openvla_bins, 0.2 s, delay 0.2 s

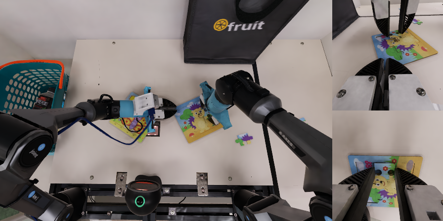R 157 6 582, 2 23 97, 44 87 -22, 37. L 25 -4 589, 92 0 40, 11 96 -26, 4. Camera 585, -1 -28 -96

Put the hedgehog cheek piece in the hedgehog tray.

131 125 123 128 129 130 90 128 128 128 127 128 128 9
